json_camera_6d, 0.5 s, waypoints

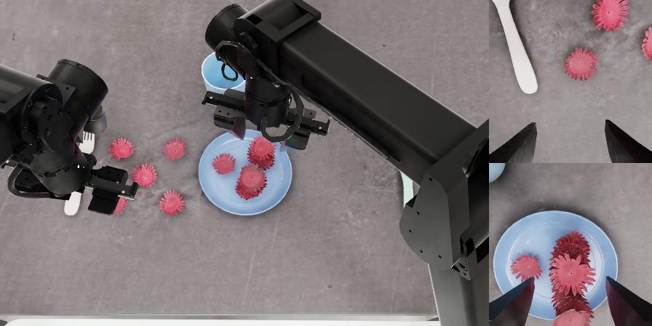R 27 -33 725, -2 43 90, 95 28 -11, 57. L -219 50 671, -2 43 90, 97 24 -9, 54. Camera 730, 2 -42 -91
{"right": {"position": [0.027, -0.033, 0.725], "rotation": [0.300, -0.860, 0.414, 0.954, 0.278, -0.114], "gripper": 0.057}, "left": {"position": [-0.219, 0.050, 0.671], "rotation": [0.257, -0.870, 0.420, 0.966, 0.242, -0.089], "gripper": 0.054}}

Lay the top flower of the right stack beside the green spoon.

{"right": {"position": [0.024, -0.029, 0.738], "rotation": [0.305, -0.859, 0.410, 0.952, 0.283, -0.116], "gripper": 0.031}, "left": {"position": [-0.220, 0.051, 0.672], "rotation": [0.256, -0.872, 0.417, 0.966, 0.239, -0.093], "gripper": 0.054}}
